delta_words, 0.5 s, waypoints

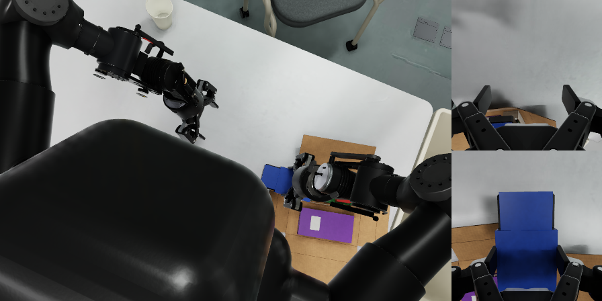R 167 957 73, -20 98 6, 28 0 96, 71. L -44 905 224, 36 92 -15, 39 0 92, 87. Camera 1047, 0 99 16, 100 0 0

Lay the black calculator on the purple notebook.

R right 94 down 18 near 89 ccw 5 close 15 L right 0 tipaway 0 open 1
